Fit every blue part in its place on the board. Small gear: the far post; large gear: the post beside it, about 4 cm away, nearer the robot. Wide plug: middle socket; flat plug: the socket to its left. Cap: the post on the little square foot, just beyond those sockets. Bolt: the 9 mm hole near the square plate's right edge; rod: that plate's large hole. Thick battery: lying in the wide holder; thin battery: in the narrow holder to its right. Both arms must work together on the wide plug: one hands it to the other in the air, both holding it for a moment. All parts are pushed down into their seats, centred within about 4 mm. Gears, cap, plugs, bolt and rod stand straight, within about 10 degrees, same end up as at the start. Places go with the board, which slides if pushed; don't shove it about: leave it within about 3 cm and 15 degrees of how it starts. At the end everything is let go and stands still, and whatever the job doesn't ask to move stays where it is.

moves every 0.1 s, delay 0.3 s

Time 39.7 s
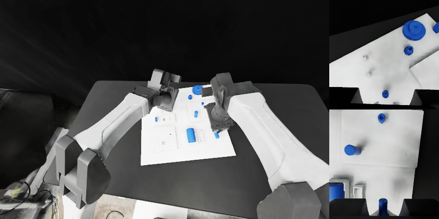C556 R535636309497598518600501510011 L494637347526578557589503455024

R482488499502505499490 L504507506
R487493503503504499490 L504506505
R490497507503503499490 L502505503
R495501509503503499490 L502503502
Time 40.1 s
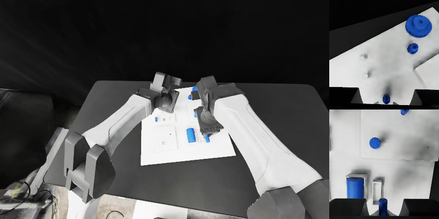C556 R527635306498599516600501507011 L494641349526579556589503455024

R498503511503502499490 L502501501
R498504511503502499490 L502501501
R498503511503502499490 L502502501
R497502512504501499490 L501503500
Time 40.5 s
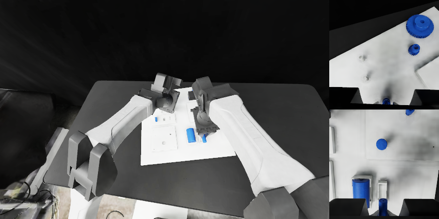C556 R525637307498599516600501506011 L495643349526579556589503455024

R497501512504501499490 L501503500
R498499511504501499490 L501502500
R498497509504501499490 L501502499
R498495508504501499490 L501502499
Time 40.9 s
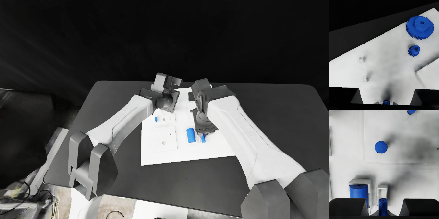C556 R525639308498599516600501506011 L495643350526578557589503455024

R498494507503501499490 L501502499
R498494506503501499490 L501502499
R498494505503501499490 L501502499
R499495505503501499490 L501502499
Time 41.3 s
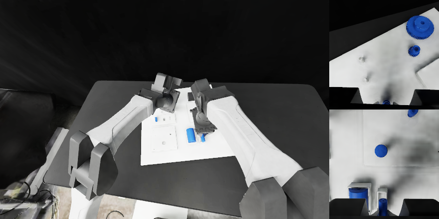C556 R525640309498599517600501506011 L495643350526578557589503455024

R499495505 L501502499
R498495504 L501502499
R499495504 L501502499
R499495503 L501502499
